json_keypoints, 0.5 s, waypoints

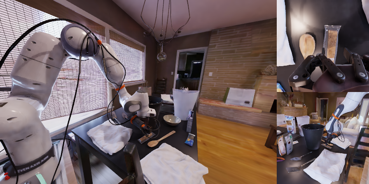R 546 -149 50, 13 -1 -99, 5 100 0, 54. Camera 89 -526 510, 69 69 -22, 70 -71 1
{"arm": {"points": [530.6, -147.7, 168.7, 544.4, -185.6, 49.8, 548.3, -111.4, 49.8]}}

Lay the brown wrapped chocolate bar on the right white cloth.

{"arm": {"points": [541.2, -150.1, 131.7, 556.3, -187.8, 13.0, 560.2, -114.0, 13.0]}}
